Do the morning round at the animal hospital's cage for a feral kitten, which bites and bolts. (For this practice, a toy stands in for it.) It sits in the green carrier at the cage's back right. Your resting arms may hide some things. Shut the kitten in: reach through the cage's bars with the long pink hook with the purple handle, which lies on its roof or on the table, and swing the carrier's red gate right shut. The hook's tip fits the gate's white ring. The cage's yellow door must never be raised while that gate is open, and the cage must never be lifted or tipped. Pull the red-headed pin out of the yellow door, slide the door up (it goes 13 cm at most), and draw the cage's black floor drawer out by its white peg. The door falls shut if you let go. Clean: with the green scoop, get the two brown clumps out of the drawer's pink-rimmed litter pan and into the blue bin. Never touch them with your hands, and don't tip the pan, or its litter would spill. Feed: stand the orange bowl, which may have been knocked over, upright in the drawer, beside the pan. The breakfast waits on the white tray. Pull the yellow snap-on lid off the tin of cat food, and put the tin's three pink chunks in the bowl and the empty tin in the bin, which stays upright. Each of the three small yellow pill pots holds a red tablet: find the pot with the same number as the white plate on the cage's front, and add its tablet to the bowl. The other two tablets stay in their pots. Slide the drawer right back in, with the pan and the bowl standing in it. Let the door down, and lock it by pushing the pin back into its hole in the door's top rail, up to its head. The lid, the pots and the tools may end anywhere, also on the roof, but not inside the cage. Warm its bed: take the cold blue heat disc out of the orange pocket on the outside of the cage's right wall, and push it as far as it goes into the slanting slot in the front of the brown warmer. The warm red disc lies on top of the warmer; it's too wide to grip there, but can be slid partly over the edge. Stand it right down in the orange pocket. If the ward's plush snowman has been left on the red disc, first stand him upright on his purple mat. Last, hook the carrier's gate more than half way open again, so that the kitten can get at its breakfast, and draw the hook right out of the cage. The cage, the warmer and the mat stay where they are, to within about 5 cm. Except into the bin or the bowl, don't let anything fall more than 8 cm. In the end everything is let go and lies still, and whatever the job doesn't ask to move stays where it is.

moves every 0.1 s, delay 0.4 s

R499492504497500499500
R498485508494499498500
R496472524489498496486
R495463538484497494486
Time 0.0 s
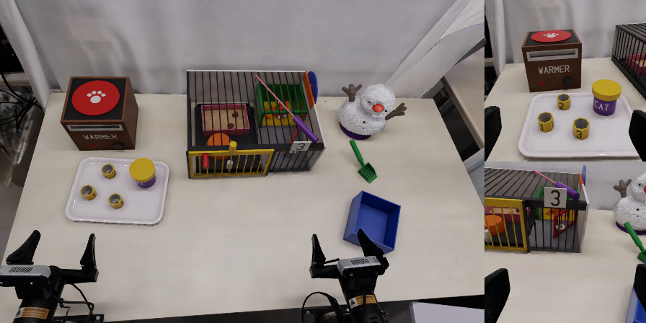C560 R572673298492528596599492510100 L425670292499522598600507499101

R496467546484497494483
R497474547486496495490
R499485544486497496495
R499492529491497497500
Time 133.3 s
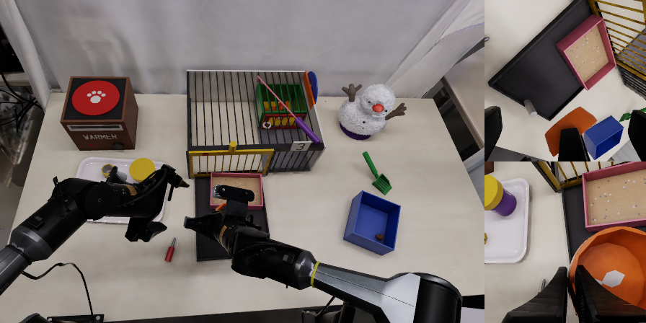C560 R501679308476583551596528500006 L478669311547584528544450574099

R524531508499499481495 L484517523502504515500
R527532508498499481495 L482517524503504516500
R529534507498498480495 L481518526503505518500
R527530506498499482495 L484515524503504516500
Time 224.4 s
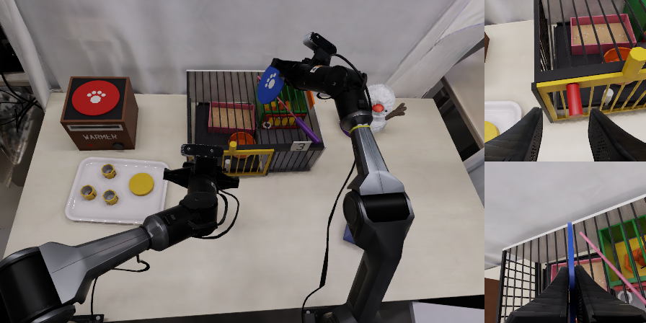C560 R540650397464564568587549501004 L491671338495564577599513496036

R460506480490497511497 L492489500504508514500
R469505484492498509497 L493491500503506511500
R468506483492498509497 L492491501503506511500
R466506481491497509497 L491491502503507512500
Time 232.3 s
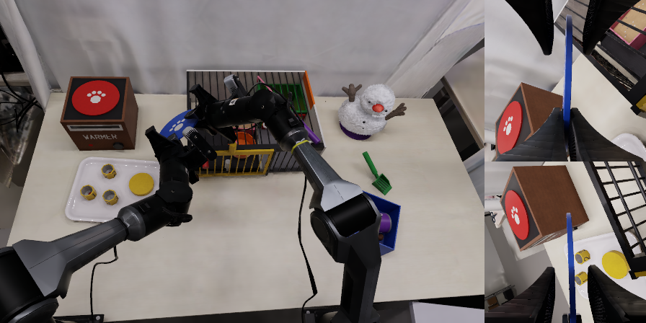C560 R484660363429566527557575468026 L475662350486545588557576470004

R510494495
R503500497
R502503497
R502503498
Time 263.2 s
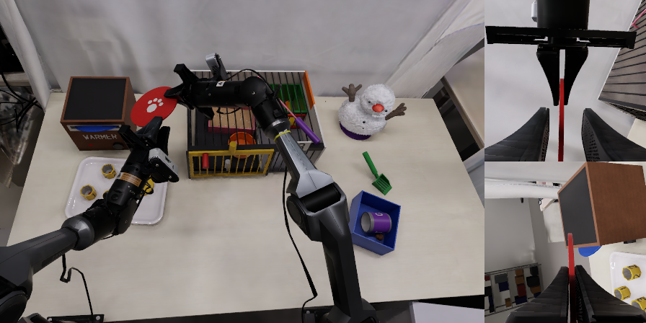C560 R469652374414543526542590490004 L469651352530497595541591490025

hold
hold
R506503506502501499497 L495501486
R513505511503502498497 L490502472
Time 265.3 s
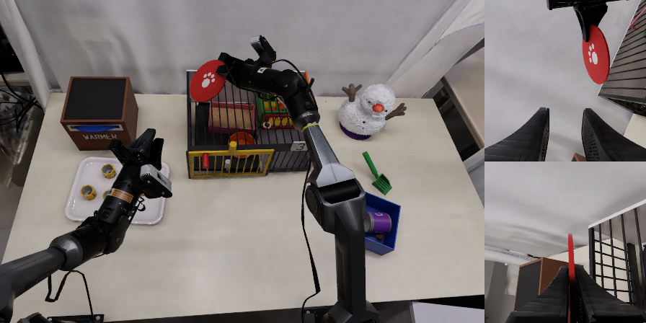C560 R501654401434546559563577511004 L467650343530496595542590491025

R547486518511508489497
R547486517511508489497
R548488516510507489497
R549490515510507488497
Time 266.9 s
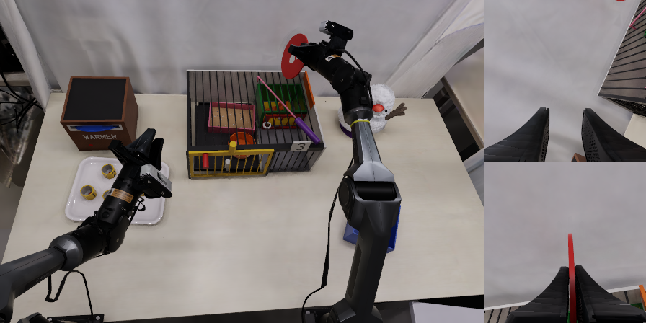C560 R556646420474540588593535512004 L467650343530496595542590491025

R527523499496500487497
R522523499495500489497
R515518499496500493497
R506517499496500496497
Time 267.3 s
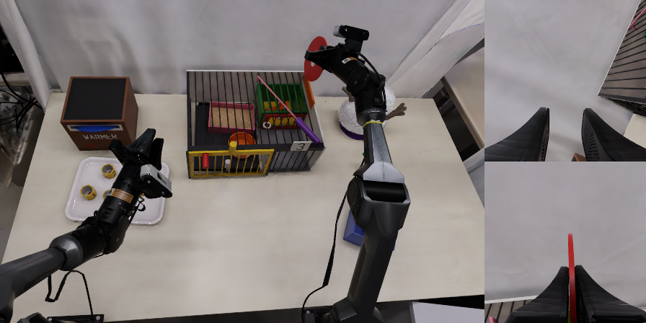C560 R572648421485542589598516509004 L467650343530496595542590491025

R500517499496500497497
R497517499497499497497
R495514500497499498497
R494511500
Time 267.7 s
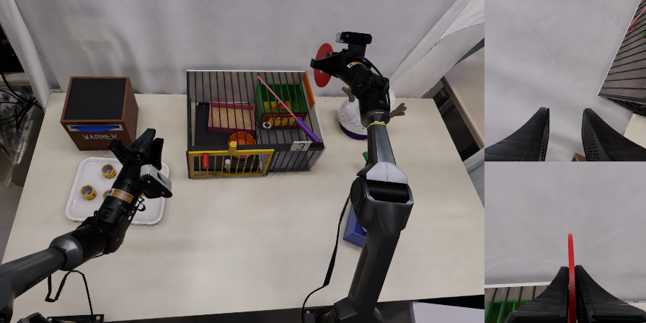C560 R577652421489546588599507509004 L467650343530496595542590491025

R492507501
R492508500499499498497
R494505500
R496502501
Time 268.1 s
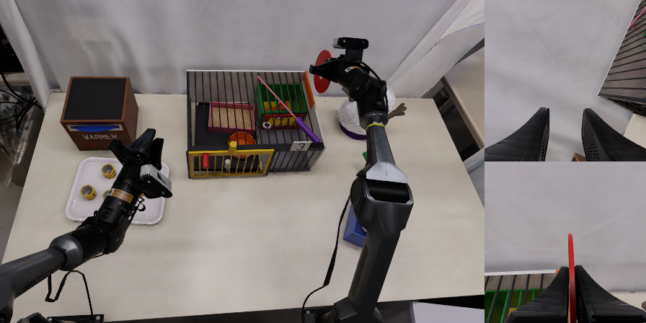C560 R577657420490549586599505509004 L467650343530496595542590491025

R498499501
R499498501
R500498501
R499498501
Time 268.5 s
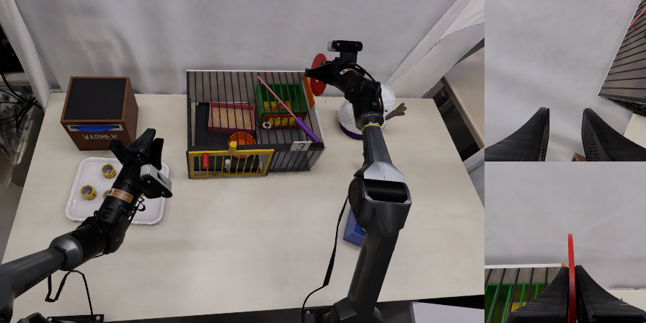C560 R575660419489551585599503510004 L467650343530496595542590491025

R499498501
R500498501
hold
hold
hold
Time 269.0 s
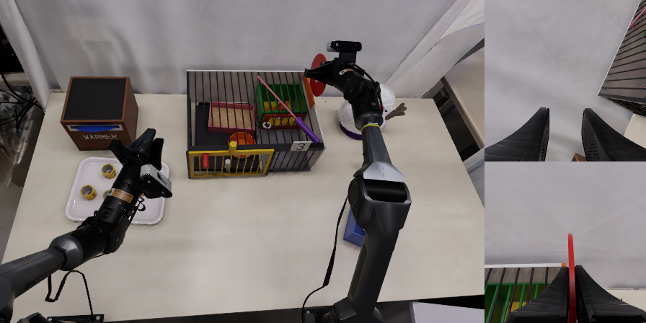C560 R575660419490551585599503510004 L467650343530496595542590491025

R497500499
R495500497
R495500497
R497500498
R499505499
R499509500
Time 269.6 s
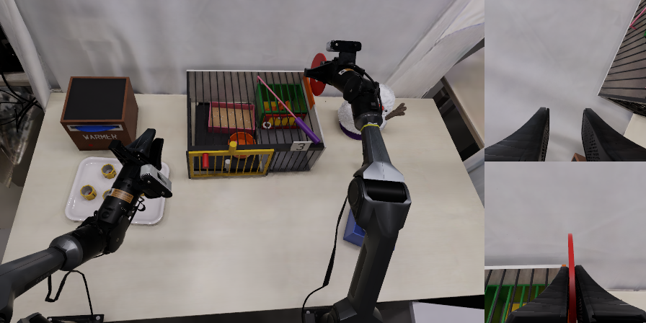C560 R575660419490551586599503510004 L467650343530496595542590491025

R499513500500501500497
R499514500
R501519501
R503522501
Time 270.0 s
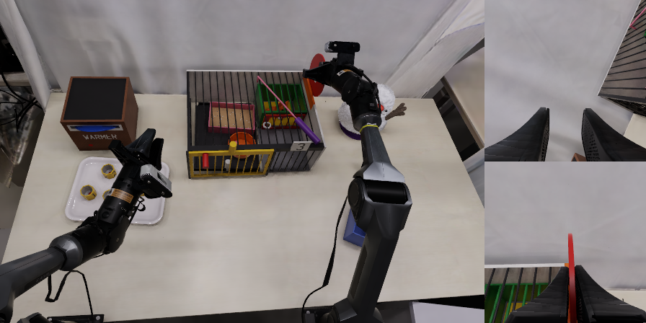C560 R574659419490550586599502510004 L467650343530496595542590491025

R503518501
R502519501
R502521501
R502522500
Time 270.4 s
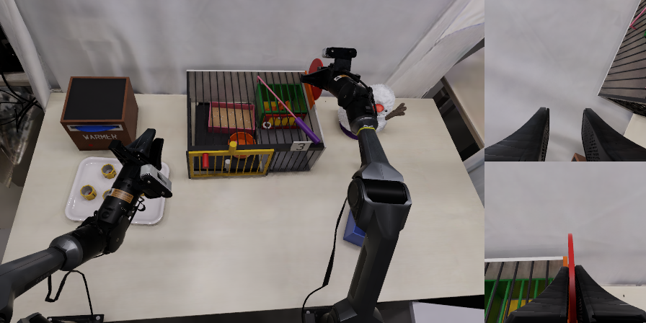C560 R574665419491550586600502509004 L467650343530496595542590491025

R502522500
R501521500
R501518500
R501517500
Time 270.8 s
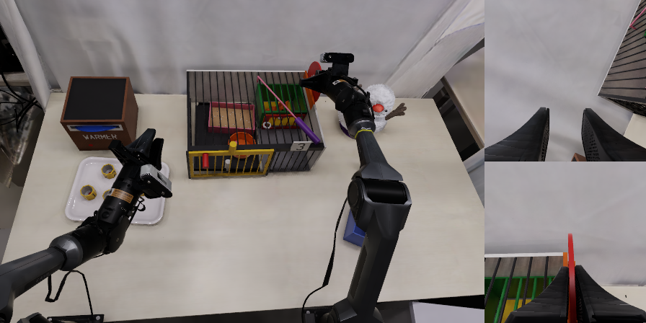C560 R574667419491549587600502510004 L467650343530496595542590491025

R501517500
R501518500
R501517500
R501515500
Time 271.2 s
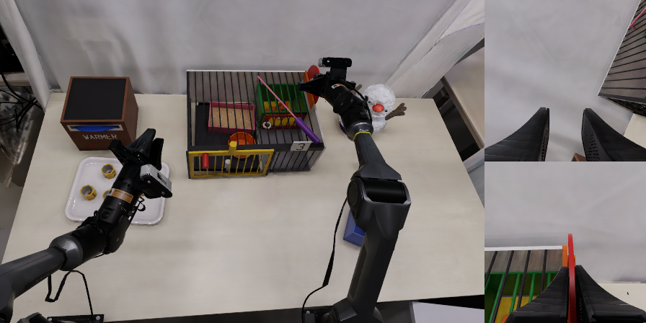C560 R574671419491549587600502510004 L467650343530496595542590491025

R502512500
R501510500498501500521
R501510500498501500521
R502510500498501501515
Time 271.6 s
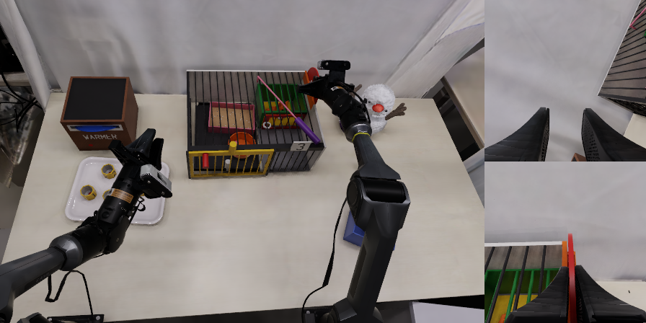C560 R574674419491549587600502510004 L467650343530496595542590491025

R502509500
R500508500
R499504500
hold
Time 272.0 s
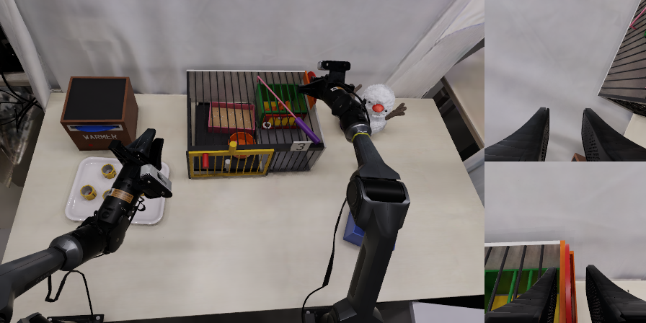C560 R574674419492549587600502509023 L467650343530496595542590491025

hold
hold
hold
hold
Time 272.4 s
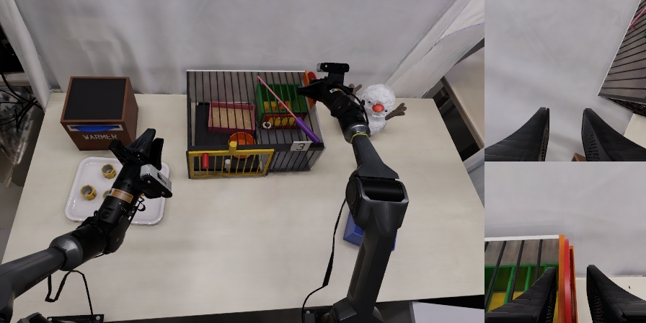C560 R574676419492550586600502508024 L467650343530496595542590491025

hold
hold
hold
hold
hold
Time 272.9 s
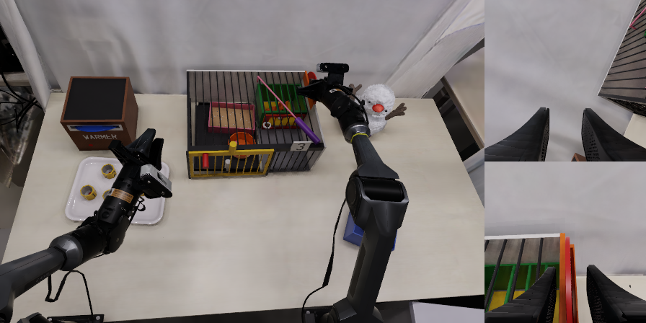C560 R574677419491550586600502509024 L467650343530496595542590491025

hold
R501493487
R502486475
R502475465
R505463462
R501472466498496497500
R496487470493491495500
R491503470488487494500
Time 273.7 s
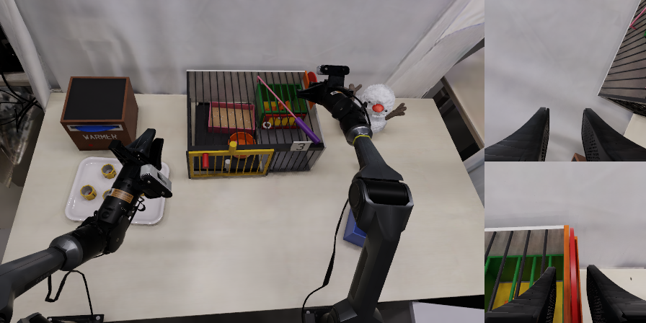C560 R573675414490552585599503510024 L467650343530496595542590491025

R489512467485485493500
R490513465484485493500
R492511464485485493500
R494509461485485493506
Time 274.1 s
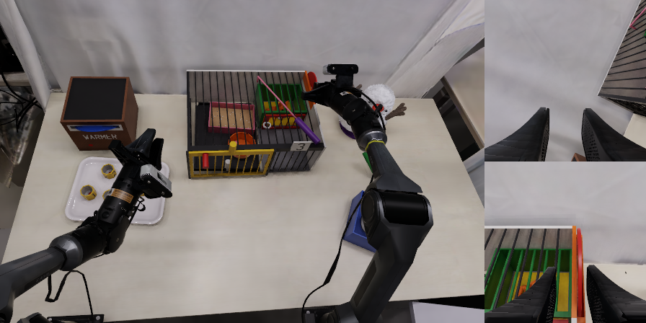C560 R572666404486554583599501515024 L467650343530496595542590491025

R496508459485485493506
R497508459485486494500
R499507463486487494500
R500506468489490495500
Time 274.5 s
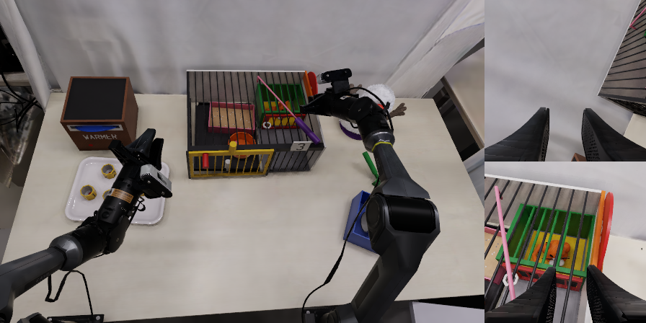C560 R568669394478568570595498532025 L467650343530496595542590491025

R502504473491492496500
R502502478493494497500
R503502481494495498500
R503502484495496498500
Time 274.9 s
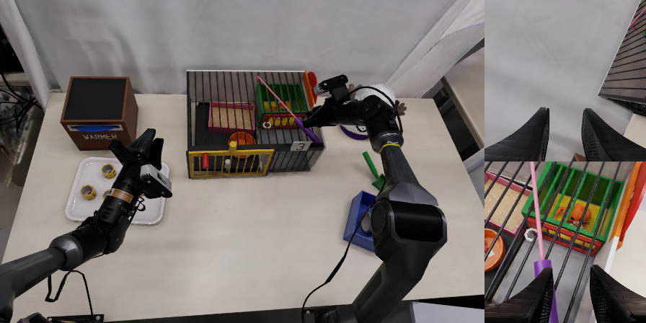C560 R566671382473579555588498547029 L467650343530496595542590491025

R503501485496496498500
R503501486496497498500
R503501486496497498500
R503502486496497499500
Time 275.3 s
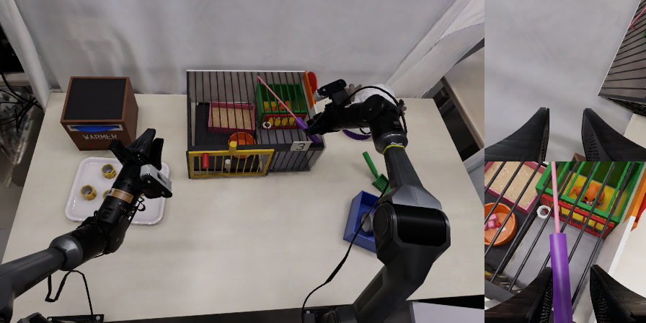C560 R566671377472583548585499552029 L467650343530496595542590491025

R503502489497498499500
R503502492
R502502495
R502502495
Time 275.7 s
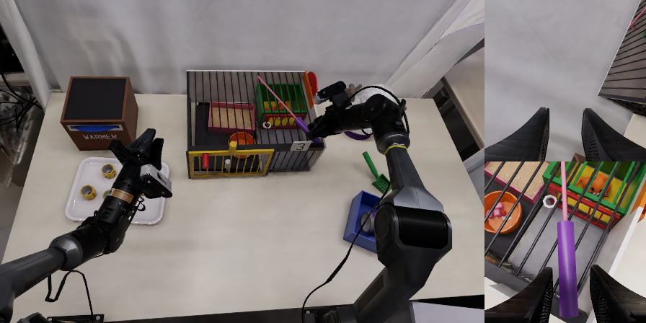C560 R567671373472586543583499556029 L467650343530496595542590491025

R502501496
R502501497
R502500498
hold
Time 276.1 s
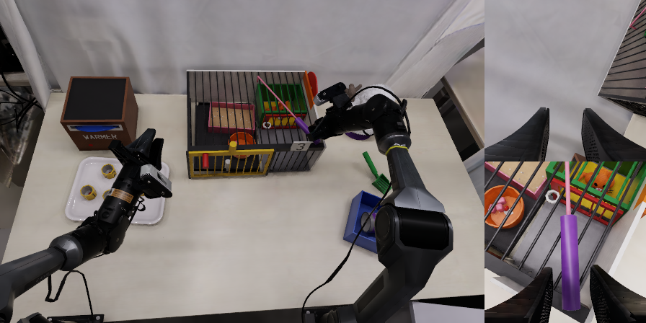C560 R567671372472586542582499557029 L467650343530496595542590491025

hold
hold
hold
R495513505
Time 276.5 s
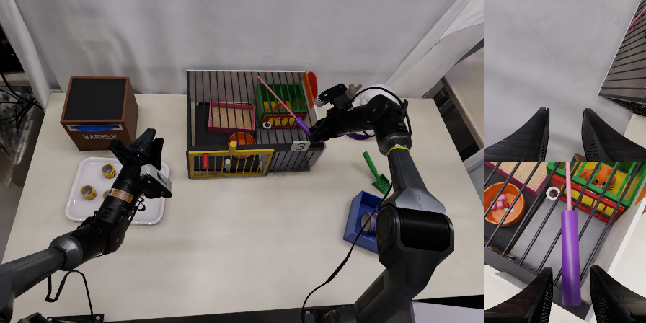C560 R567672371472587541582500557029 L467650343530496595542590491025

R491524510
R491523511
R491521511
R491517509
R492513509
R493512508
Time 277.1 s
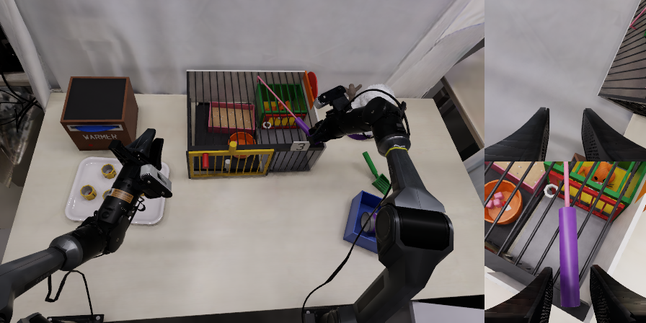C560 R568675372472587541583500556029 L467650343530496595542590491025

R493509506
R493507505
R494505505
R494504504
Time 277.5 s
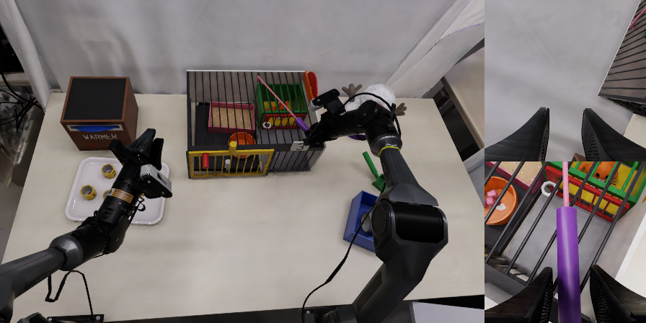C560 R567679373473587541582499557029 L467650343530496595542590491025

R494504504500499501471
R494504504501499501471
R495503504501500501483
R496503503500500501483
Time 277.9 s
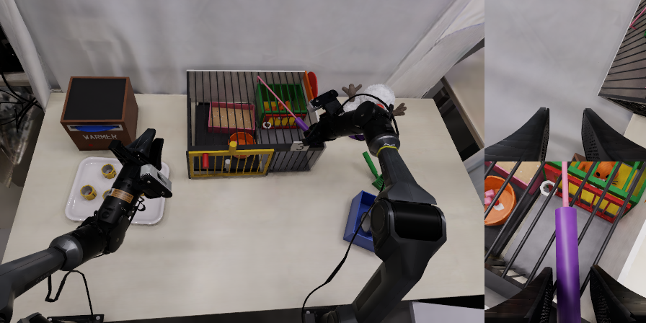C560 R566680374473587541582499557029 L467650343530496595542590491025

R497503501499500501483
R498494500
R499485499
R499477498
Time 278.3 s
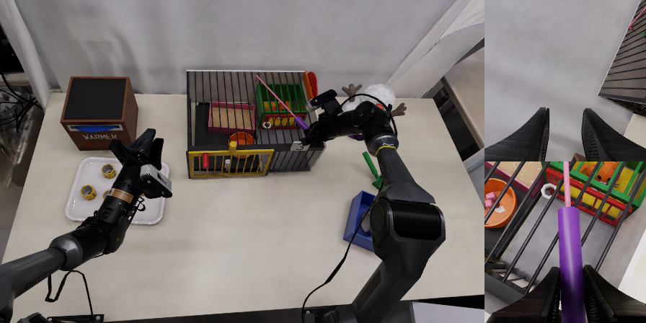C560 R565681375472587542582499557018 L467650343530496595542590491025

R501469498
R503474499
R503481499
R503487498
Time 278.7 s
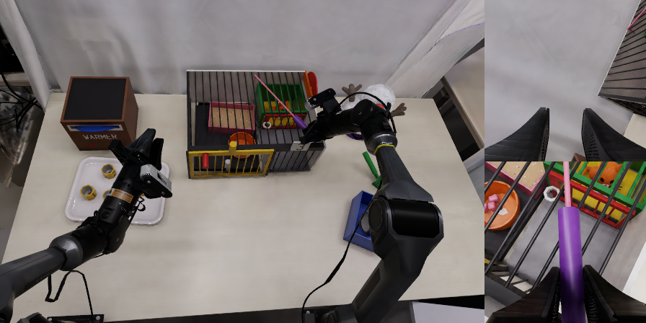C560 R564680375471587540582501557018 L467650343530496595542590491025

R504488499
R504488499
R503488499
R503489499
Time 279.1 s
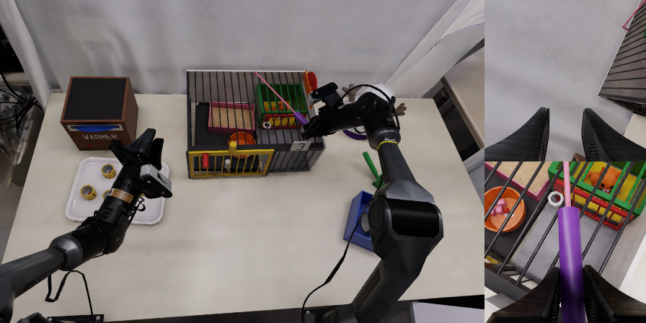C560 R564676375471587539582502557018 L467650343530496595542590491025

R503492500
R502496500
hold
hold
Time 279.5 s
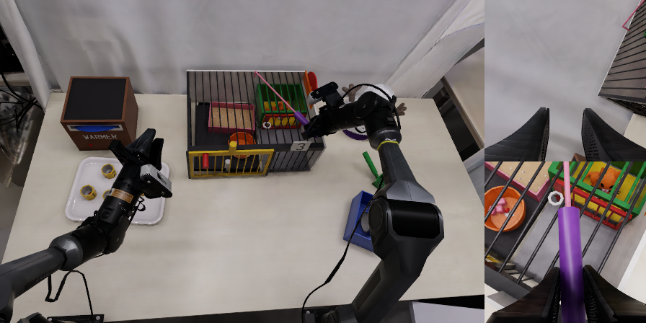C560 R564675375471587539582501558018 L467650343530496595542590491025

hold
R504496493501501501490 L506503500498502499500
R508491487501502502490 L512506500496505498500
R513486477501504502490 L525510502492508497500
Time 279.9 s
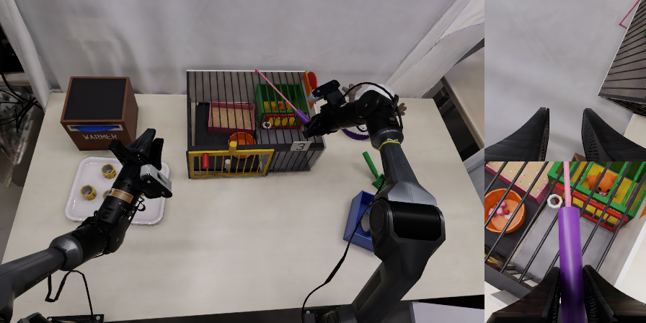C560 R564673375471587540582500558018 L467650343530496595542590491025

R517483471501506502490 L536512505489510496500
R518483468501506501490 L542513506488511497500
R516484465501506501490 L543515505486511497500
R515486463500507502490 L544517503486511498500
R514487462500507502490 L544517502485511498500
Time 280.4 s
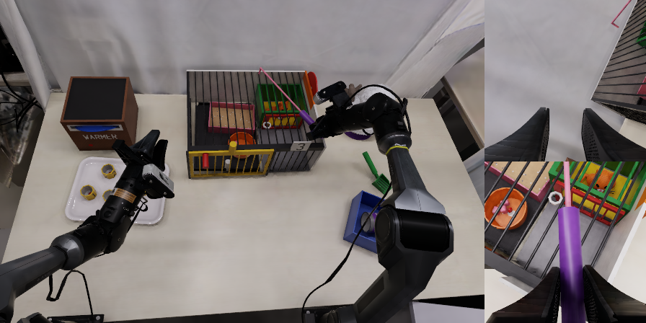C560 R567669370472586542583500555018 L470651343534499594544589486025

R513490460500507502490 L544518500485511498500
R511492458500507502490 L544518498485510499500
R509494457500507502490 L543518497485510499500
R507497457500507502490 L543519495484509501500
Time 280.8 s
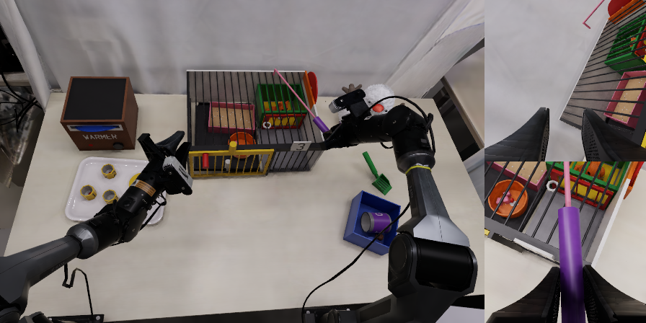C560 R572662359475585546587499550018 L484655345544509589545584469025

R506499457500507502490 L542519493484508501500
R505501457500508503490 L542519492484508502500
R503505456500508503490 L541520490484507503500
R502507456500508503490 L540520489483507504500
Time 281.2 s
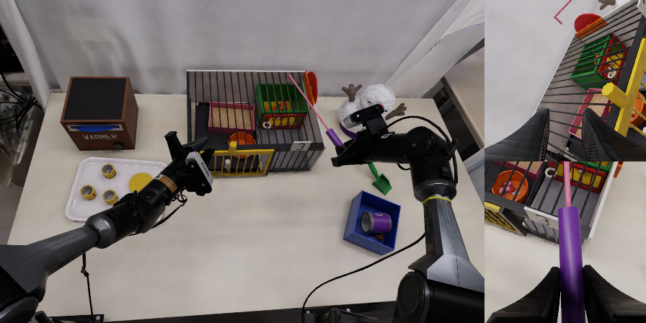C560 R577657345478584549590498544018 L497659345554521581542577452025

R500509456500508502490 L539520487483506504500
R499512457500508502490 L525516491488504503500
R497515457500508502490 L512510496494502503500
R497518458500508502490 L503506500498500502500
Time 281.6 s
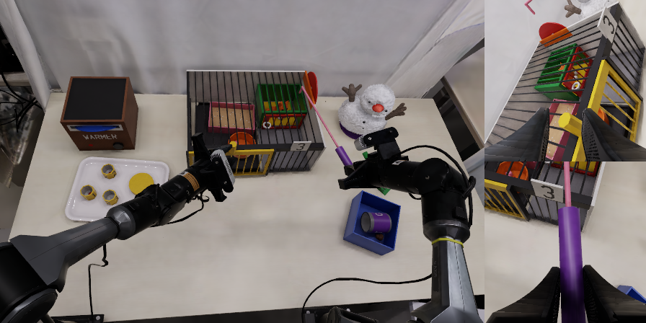C560 R579656333481583552593498537018 L509664343560533573538569438025

R495520459499507501490 L501503502
R493522460497506501490 L502503502
R492523460496506500490 L502503501
R493530463492505500490 L501502501
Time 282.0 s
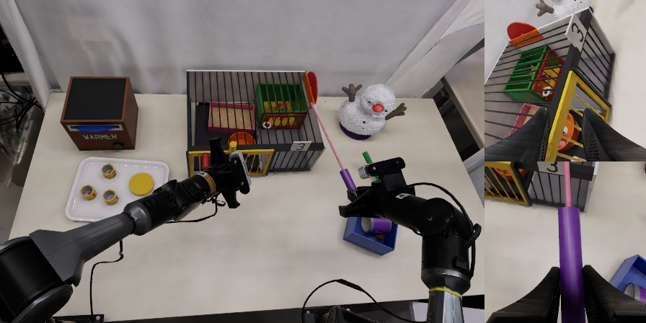C560 R579658316485582555596498529018 L519668340563544564532560427025

R495534469489504499490
R495533475487502499490
R497525483490502500490
R500522493491501500490
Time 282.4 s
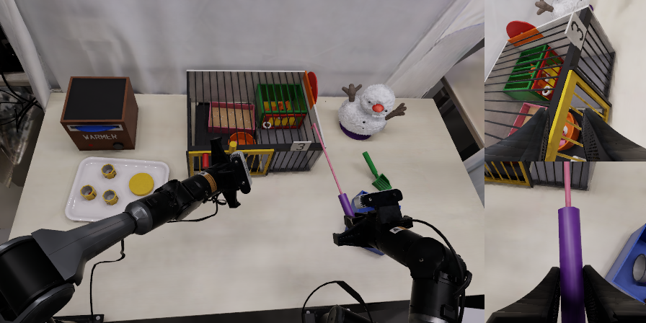C560 R577663303489583555597497522018 L519669340562545564532560427025

R502521499492501500490
R503522503492501499490
R504520504492501499490
R504518504494501499490
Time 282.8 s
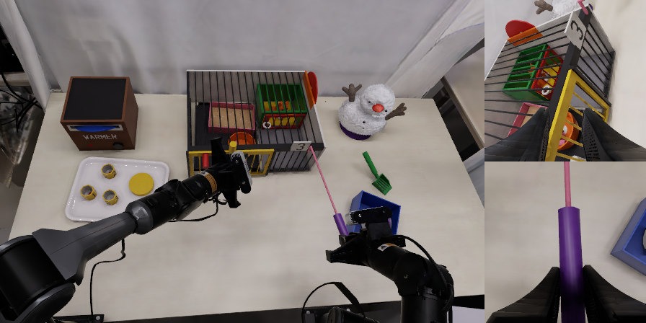C560 R576671295492588547598498519018 L519669340562545564532560427025

R503516503494501500490
R502515503495501500490
R502515503495500500490
R502515503495500500490
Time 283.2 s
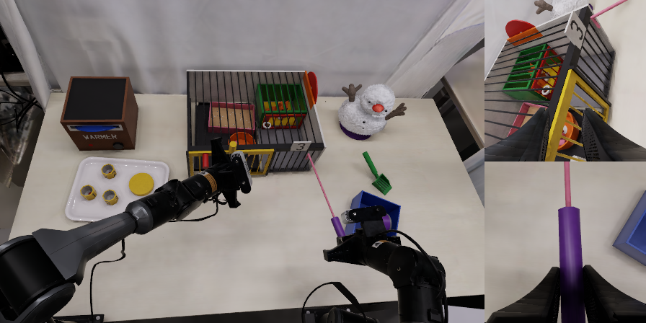C560 R576676295494591541598498519018 L519669340562545564532560427025

R502513502496500500490
R501510501497500500490
R501508500
R500507500
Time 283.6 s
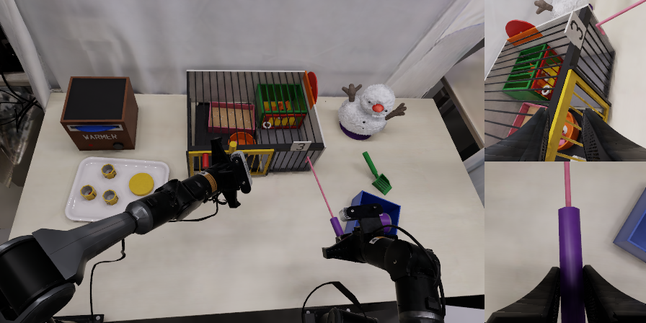C560 R577678296494593537598499518018 L519669340562545564532560427025

R500507500
R500507500
R501506500
R500503500
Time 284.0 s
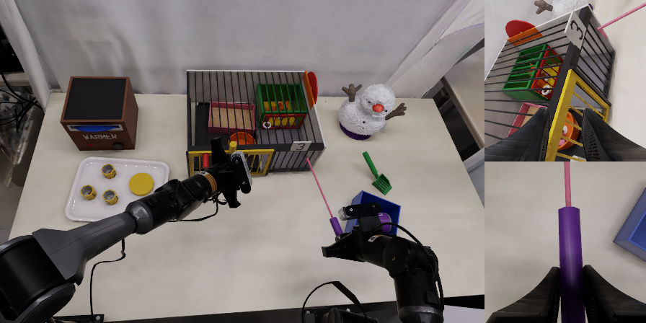C560 R577679297494593536598499518018 L519669340562545564532560427025

hold
hold
hold
R500503500499500500490
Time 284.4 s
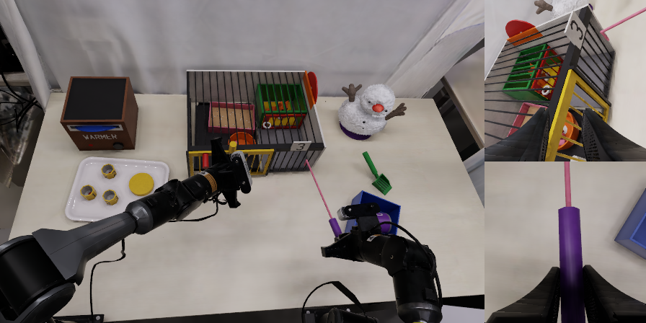C560 R577681297494594535598499518018 L519669340562545564532560427025

R500505500
R500504500
R500502500
R499501506
R498502513
R497503518
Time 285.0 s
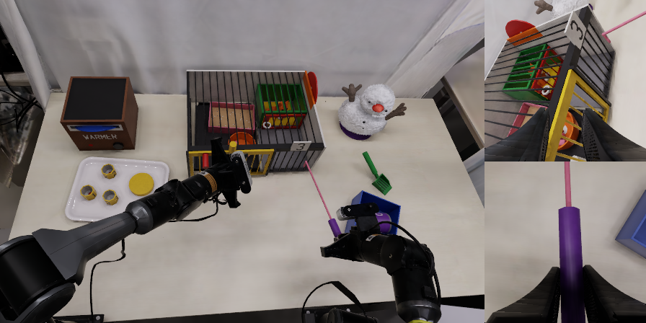C560 R577682297494594534598499518018 L519669340562545564532560427025

R497501522
R498499524
R498498524
R504498527502497499490
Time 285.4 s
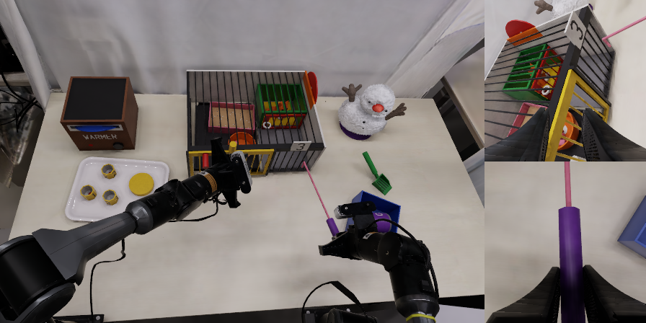C560 R577683298494594533598500519018 L519669340562545564532560427025

R510498531502494499490
R515498535503489499490
R517497537504487500490
R515497538504486501490
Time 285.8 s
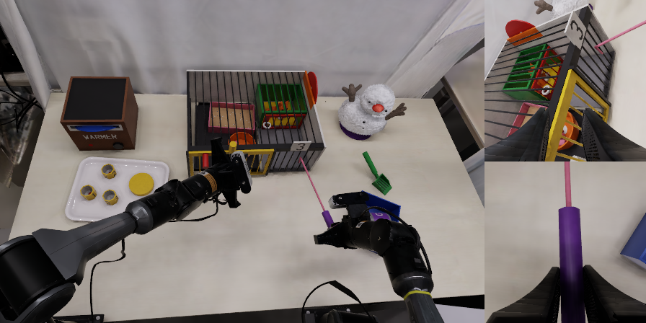C560 R576686304494595531598500519018 L519669340562545564532560427025

R513497539504486501490
R511496540504485501490
R509496540504485500490
R504496540503486501490
